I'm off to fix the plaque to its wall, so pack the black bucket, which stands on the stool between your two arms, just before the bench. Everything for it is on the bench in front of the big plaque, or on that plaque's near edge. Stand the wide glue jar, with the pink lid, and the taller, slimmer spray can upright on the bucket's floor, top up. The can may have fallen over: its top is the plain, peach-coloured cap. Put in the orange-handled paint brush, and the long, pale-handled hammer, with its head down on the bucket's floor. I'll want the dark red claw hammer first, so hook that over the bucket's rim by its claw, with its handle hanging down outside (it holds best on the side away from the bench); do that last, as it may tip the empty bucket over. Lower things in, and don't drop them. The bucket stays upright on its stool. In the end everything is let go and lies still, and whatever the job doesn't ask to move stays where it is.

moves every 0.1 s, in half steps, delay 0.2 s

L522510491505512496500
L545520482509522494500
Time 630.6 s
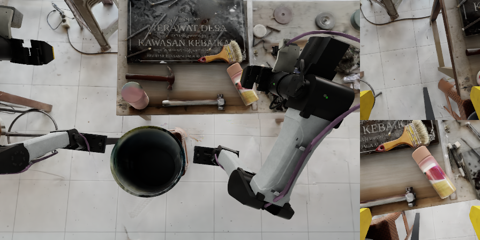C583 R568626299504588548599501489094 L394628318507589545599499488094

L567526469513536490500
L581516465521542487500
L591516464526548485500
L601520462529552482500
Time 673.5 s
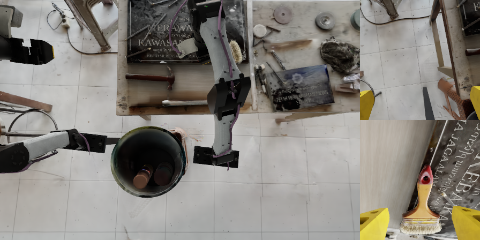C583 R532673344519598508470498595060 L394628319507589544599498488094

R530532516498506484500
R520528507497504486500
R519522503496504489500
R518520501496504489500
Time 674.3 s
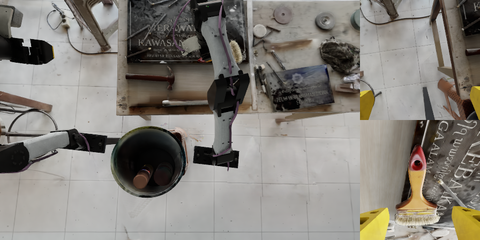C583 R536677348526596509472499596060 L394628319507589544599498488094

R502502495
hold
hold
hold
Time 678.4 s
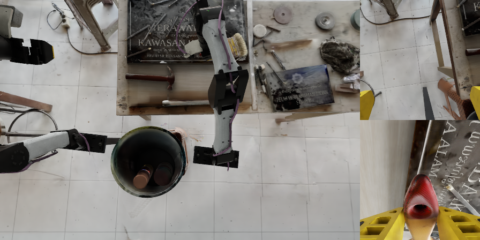C583 R539684348528596505476502597030 L394628319507589544599498488094

R500494500
hold
hold
R487484484504508505490
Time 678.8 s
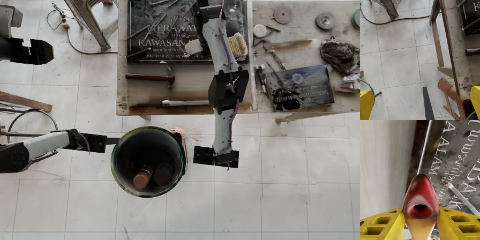C583 R539683348528596505476502597030 L394628319507589544599498488094

R472470468506516510490
R452446446509524518490
R434414438518528523490
R412390421526532526490
R402386406526534528490
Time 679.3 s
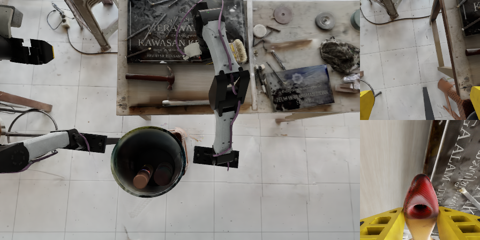C583 R536681341524597501485502599030 L394628319507589544599498488094

R403396392525536529490
R406408389523538530490
R414420383521538530490
R417426380521540530490
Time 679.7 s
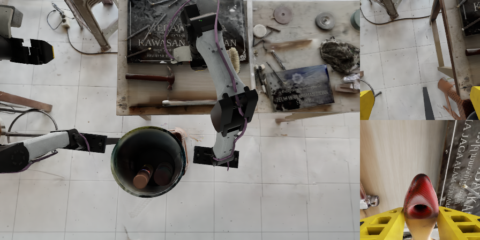C583 R522665324514598510498490599030 L394628319507589544599498488094

R422430376520540533490
R425434373520542535490
R430440369519542537490
R432444368520544539490
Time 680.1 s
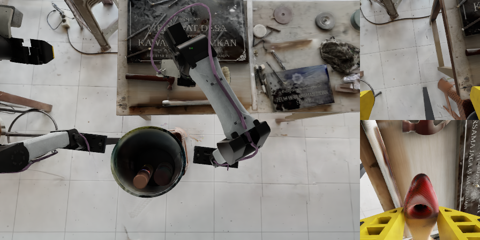C583 R509653301503598519516481597030 L394628319507589544599498488094

R432448368520548544490
R432450372519554548490
R422448385520560555490
R410442400522564560490
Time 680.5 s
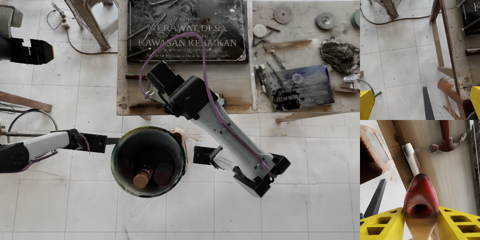C583 R498645276488596527534478592030 L394628319507589544599498488094

R390440419522566565490
R379440434520566567490
R366438450519564570490
R356440459519562570490
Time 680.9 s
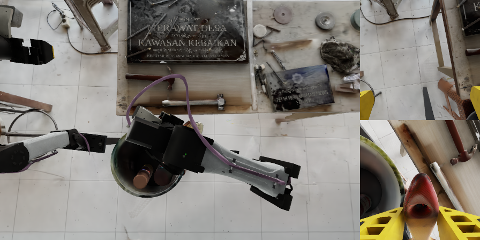C583 R482638258474589538556481581030 L394628319507589544599498488094

R366452467516554562490
R381460472516546556490
R408474485513536549490
R426482489513528542490
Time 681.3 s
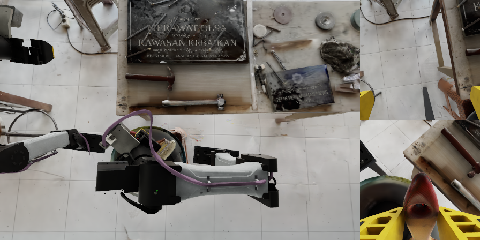C583 R464636249466579550573489567030 L394628319507589544599498488094

R450480499509520533490
R465480503509516527490
R475480508506510521490
R479478506506508519490
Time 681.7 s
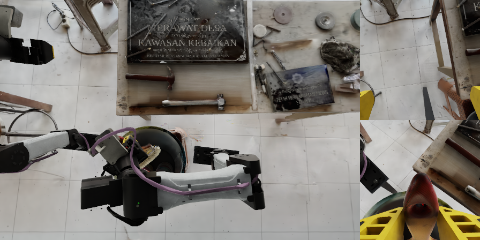C583 R459636248463575555579494561030 L394628319507589544599498488094

R480480504505506517490
R480480504507506517490
R484484502505504513490
R487488501504502509490
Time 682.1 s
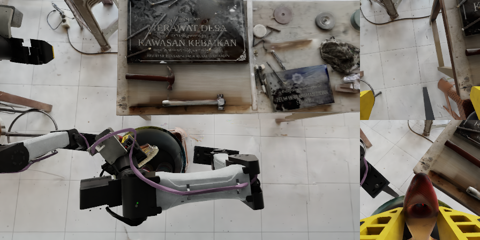C583 R458635249462573556580496559030 L394628319507589544599498488094

R494494500
R496496500
hold
hold
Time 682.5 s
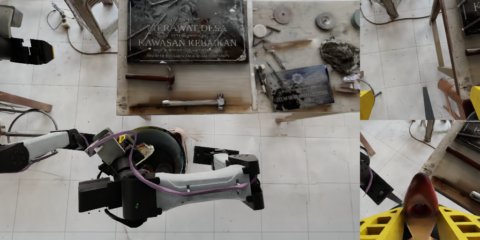C583 R456633249459570558581499558030 L394628319507589544599498488094

hold
R501526497
R502552495
R503584492
R505592491
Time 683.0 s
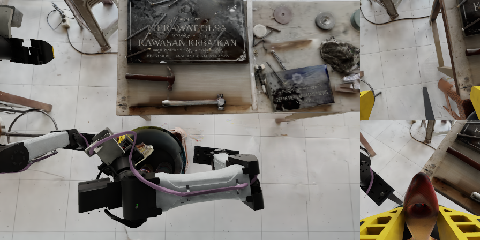C583 R456639248461571558581497559030 L394628319507589544599498488094

R503582492499500509490
R499574492499500513490
R496574491498500516490
R494576491498500516490
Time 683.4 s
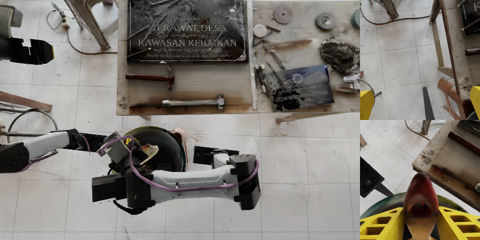C583 R458657247463573558580493559030 L394628319507589544599498488094

R494578491500502515490
R493580492499502513490
R491584493499502513490
R491596495499502509490
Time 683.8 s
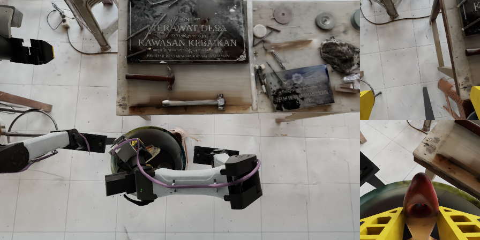C583 R458670246461572558580496559030 L394628319507589544599498488094

R495604493
R495604493
R494594496499500507490
R495588498499500507490
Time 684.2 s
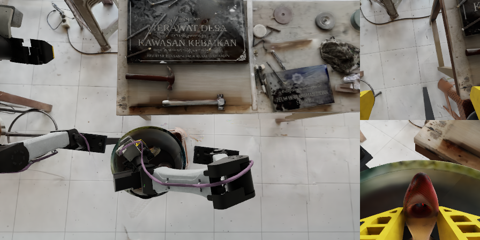C583 R458686245461571558581496559030 L394628319507589544599498488094

R493572499499500507490
R495560498500500506490
R497548499
R500540500
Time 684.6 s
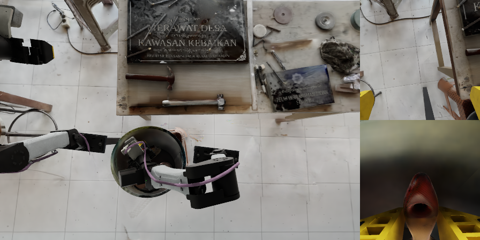C583 R457699244460571558581498559030 L394628319507589544599498488094

R504528500
R507518501
R510512503
R512510504
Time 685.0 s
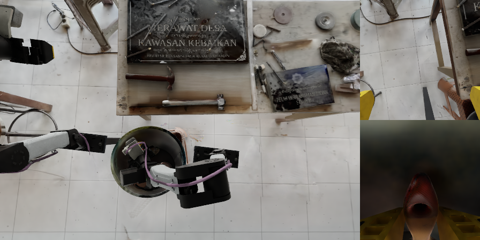C583 R456702244458570558581500559030 L394628319507589544599498488094

R515512505
R515512505
R510508503
R505504502
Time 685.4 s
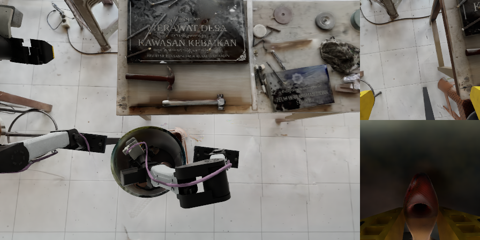C583 R457703244458570558581499559030 L394628319507589544599498488094

R503502501
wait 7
R503506501
R503514501
R503518501
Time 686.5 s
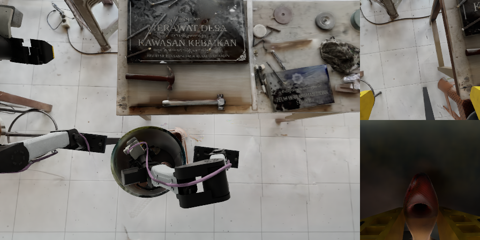C583 R457704244458570558581499559030 L394628319507589544599498488094

R501520502
R501516502
R503512503
R505506502499500498519
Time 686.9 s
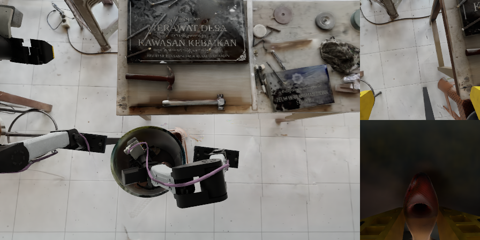C583 R457706244458570558581500559030 L394628319507589544599498488094

R505506502499500498519
R504504500499500498517
R503504501
hold
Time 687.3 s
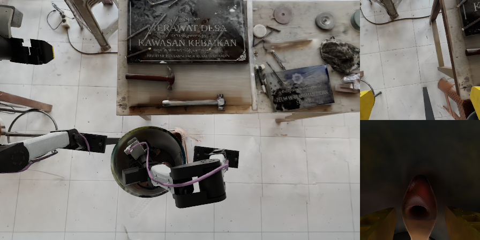C583 R457706244458570558581499559047 L394628319507589544599498488094

hold
R500486500
R500470500
R498446501
R493418499
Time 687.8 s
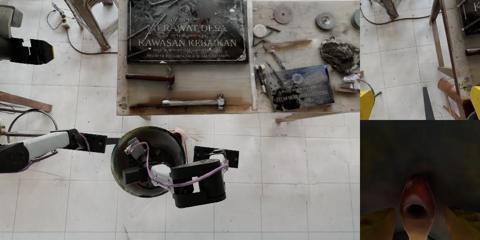C583 R459707244460570559581497559047 L394628319507589544599498488094

R484422498499500507500
R484442498497500508500
R491470499
R496480500
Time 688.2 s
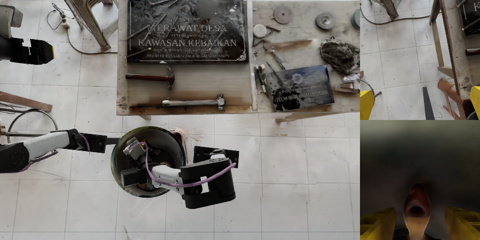C583 R458699244459570559581498559047 L394628319507589544599498488094

R491478499
R488478498499498507500
R486478497499498507500
R485480495499498507500
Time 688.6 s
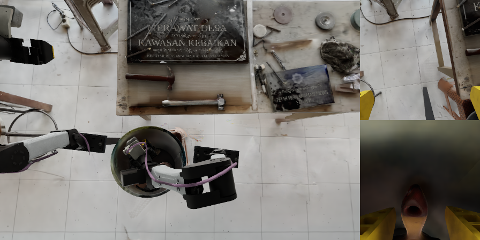C583 R459699244461571559581496558047 L394628319507589544599498488094

R490486496
R495496498
hold
hold
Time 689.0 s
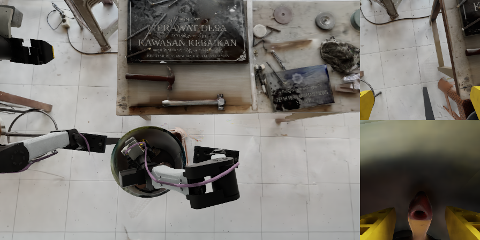C583 R457696244459570558581499559047 L394628319507589544599498488094

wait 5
R502490499
R500476500
R500458500
R499446503
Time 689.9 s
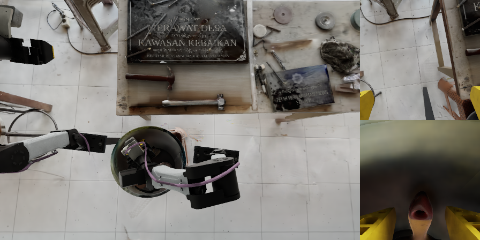C583 R458696244459570558581499559047 L394628319507589544599498488094

R501438504
R506438504
R509432507500500494500
R513426510501500491500
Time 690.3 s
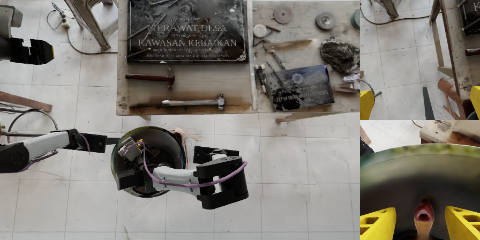C583 R456685244456569558581501559047 L394628319507589544599498488094

R533428528497488482500
R552434544495478472500
R584450563487464458513
R598460566482454449513
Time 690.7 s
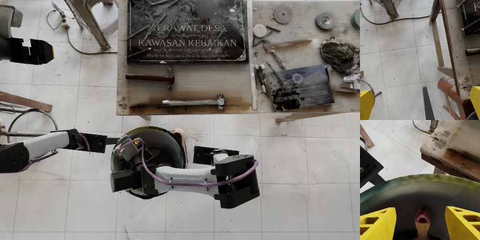C583 R458673248457571556579500561047 L394628319507589544599498488094

R614478569474442441507
R623490565470432437500
R628508561468428435500
R628520556465424434500
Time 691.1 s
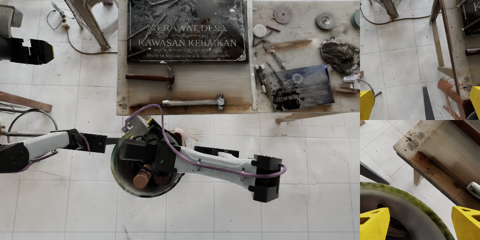C583 R477665268468586540566489575059 L394628319507589544599498488094

R625532553464422437500
R620544557465420439500
R617558555462422442500
R616562553461424447500
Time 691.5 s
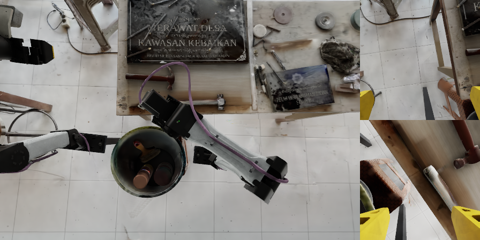C583 R495666282485596524544484589059 L394628319507589544599498488094

R600558540465430456500
R585554530468438463500
R564550515474448472500
R551548510478460478500
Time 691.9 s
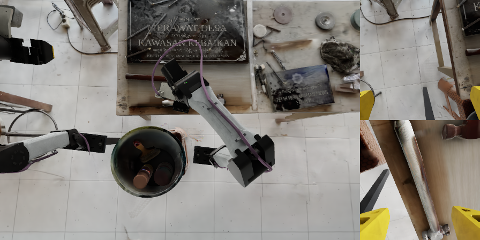C583 R512675293503600508515492599059 L394628319507589544599498488094

R532534500483472485500
R519524494487484490500
R510520487488490492500
R507518486489494494500
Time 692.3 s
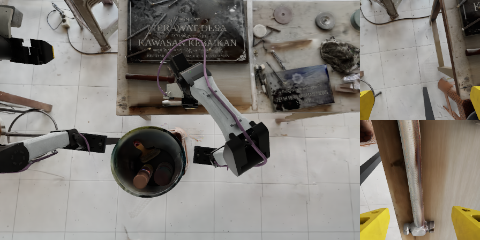C583 R518679296509599504499496600059 L394628319507589544599498488094

R507518486489496494500
R507518486489498494500
R507516486489500494500
R506510487491500495500
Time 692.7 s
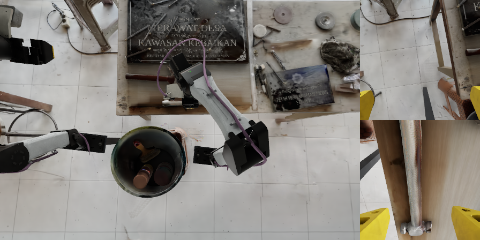C583 R518680296510599503496497600059 L394628319507589544599498488094

R506504489495500498500
R504500490
R503500492
R502498495
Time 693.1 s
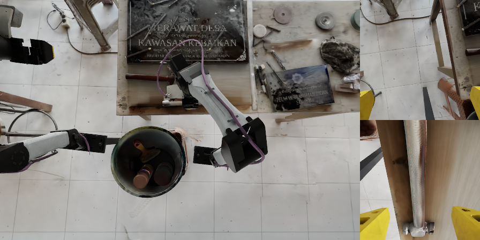C583 R518681295511599500496500600059 L394628319507589544599498488094

hold
hold
hold
hold
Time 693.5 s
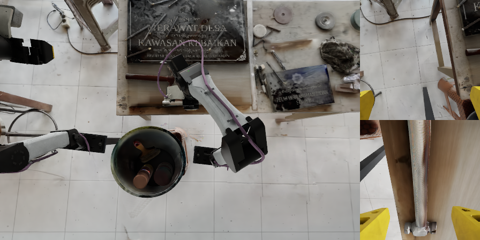C583 R519682294512599499496501600059 L394628319507589544599498488094

R498496501
R499496503
R499496503
R499496503
R499496503
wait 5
R498528501
R496558501
R499582503
R499590507
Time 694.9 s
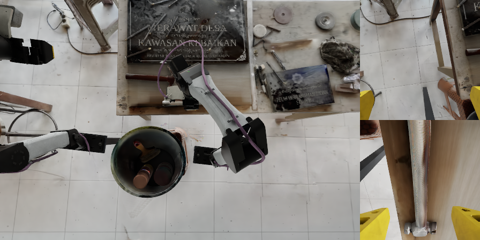C583 R519685293512599499496501600059 L394628319507589544599498488094

R496586512
R497582514
R498568516
R497560514
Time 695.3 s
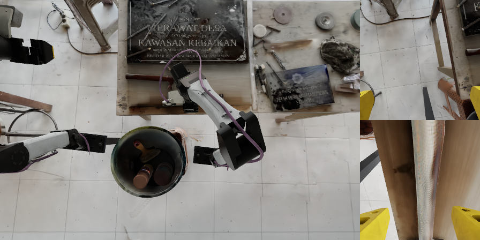C583 R520696293512599499497501600059 L394628319507589544599498488094

R498544512
R499532507
R500524504
R501522502
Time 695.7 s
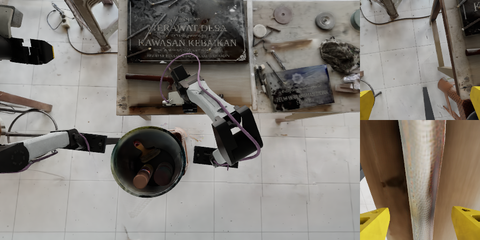C583 R519700294511599501497499600059 L394628319507589544599498488094

R504522499
R503522497
R505518496495500498460
R503510497497500497460
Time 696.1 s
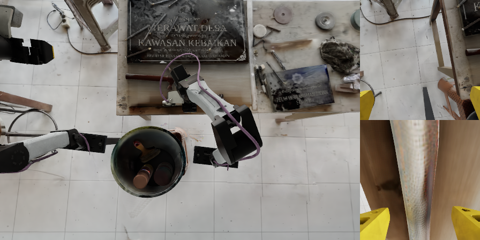C583 R519701295511599501497499600059 L394628319507589544599498488094

R500504500499500498460
R498502501500500500477
R498502501500500500478
R498502501500500500478
